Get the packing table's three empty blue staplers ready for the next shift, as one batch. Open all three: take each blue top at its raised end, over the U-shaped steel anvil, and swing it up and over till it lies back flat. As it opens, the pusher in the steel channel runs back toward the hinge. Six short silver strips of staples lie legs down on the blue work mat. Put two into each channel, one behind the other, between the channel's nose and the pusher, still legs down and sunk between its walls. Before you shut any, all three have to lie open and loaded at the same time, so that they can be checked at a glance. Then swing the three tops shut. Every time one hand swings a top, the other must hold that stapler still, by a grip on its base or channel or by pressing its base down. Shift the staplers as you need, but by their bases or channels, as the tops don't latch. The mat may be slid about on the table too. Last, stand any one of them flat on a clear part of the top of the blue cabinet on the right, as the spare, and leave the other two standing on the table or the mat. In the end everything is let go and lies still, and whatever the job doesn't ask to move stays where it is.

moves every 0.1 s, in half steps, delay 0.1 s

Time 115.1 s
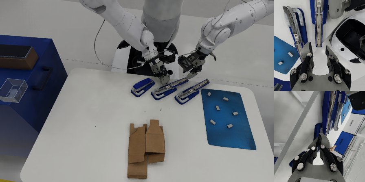C554 R546678395551563441541422452000e466576421 L571669403472594483448500586037e655577438

R482484518 L438458483500496500500
R478484519 L435466482500496500500
R472482521 L433474480500496500500e450526466
R469482524 L427476477500496500500e443528464
R480490515 L454486487
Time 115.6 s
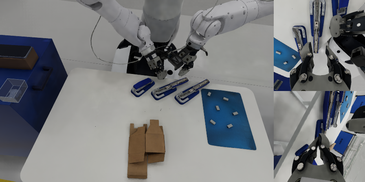C554 R542674400551563441541422452000e462573421 L556661399474595482445500583037e646580430

R473488513 L452490488500496500500
R464480516500498500500 L441492481502494498500
R454478522500496502500e453476512 L423484477500494500500
R469486514e467486510 L454490483
R467488512500498500500 L454494485500498500500
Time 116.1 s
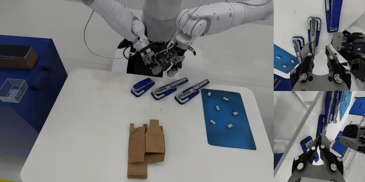C554 R535670404552563442543423453000e455568422 L542658395476595482441500581037e633584423

R461482513500494500500 L441496481502496498500
R449482512 L423490477502494500500
R468486506 L454492483
R470490504500498500500 L456498483500496500500
R464488502500494500500 L443502481500494498500
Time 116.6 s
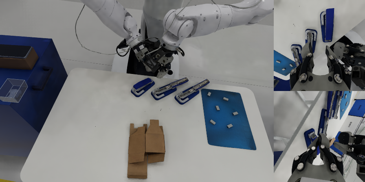C554 R527666407553563444544423455000e448563424 L529658392477596483438500579037e620586418

R454490499 L427498478500494498500
R461496491500498500500e466484518 L433502478
R468502488500496500500e472492515 L443506479502496500500
R470506483 L452506484502496500500
R482504488 L470502487
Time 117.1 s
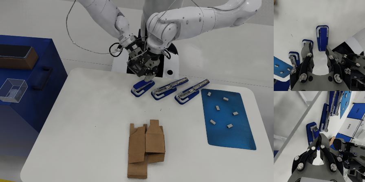C554 R520665406556563447546423456000e442559427 L516659388479596483436500576037e605587416

R493506489 L477504491500498500500
R497508488500498500500 L478508488
R499510488 L475508491500498500500
R501508490 L479508494
R501506494 L483506496
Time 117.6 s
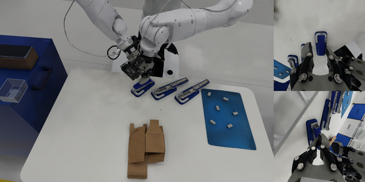C554 R517667403556564447547423457000e442559428 L510660385481596482434500575037e597587416

R502506496 L490510497
R500508498 L494514497500498500500
R500510500 L494516499
R500508500 L494514499
R502504500 L496508500
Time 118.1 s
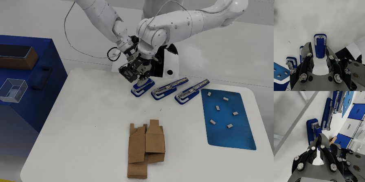C554 R517669402556564447547423457000e442561427 L507663384481597482433500574037e594588417

hold
hold
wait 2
R504510498500498498500 L500510504
R505520493500496498500 L501520508
R503532496 L501528506
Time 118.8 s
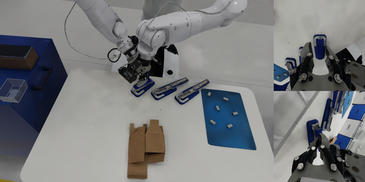C554 R518671401557563447546422457000e443562427 L507665384481596482433500574037e593588418

R500538498 L498528498
R500526502 L498516498
R500522502 L498518496
R502522500 L495522495
R500518502 L498518498
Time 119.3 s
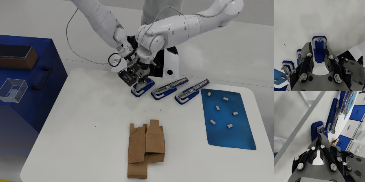C554 R518677401558563448547422458000e445567427 L506670384481596482433500574037e591590419

R500514500 L498514498
R500512500 L498514496
R500510500 L498514498
R498510502 L500510498
R497512504 L498508498
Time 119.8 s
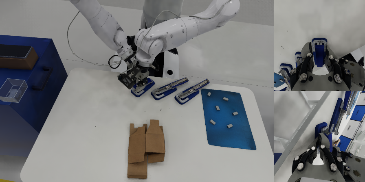C554 R518681401558563448547422458000e447570427 L506674384481597482433500574037e589592421

R495516507 L500508498
R493518507 L500506500
R493516507 L500502500500500500494
R493516507 L498500500500500500494
R493516507 L498500500500500500488
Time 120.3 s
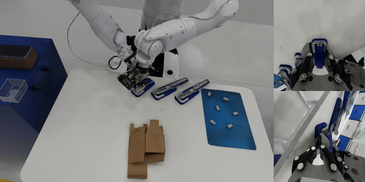C554 R518681401559561447545421459000e447571427 L506675384481597482433500574036e589592421

R493516507 L500500500500500500488
R493516507 L502500500500500500488
R493516507 L500500502500500500488
R493516509 L500500500500500500494
R493516509 L500500500500500500494
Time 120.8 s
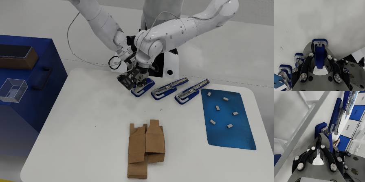C554 R518681401559561447545421459000e447571427 L505675383481596482433501574026e589592421

R493516509 L500500500500500500494
R493516507503500506500 L500500500500500500504
R493516507503500506500
R493516509503500506500
R493516509
R493516509
R493516509
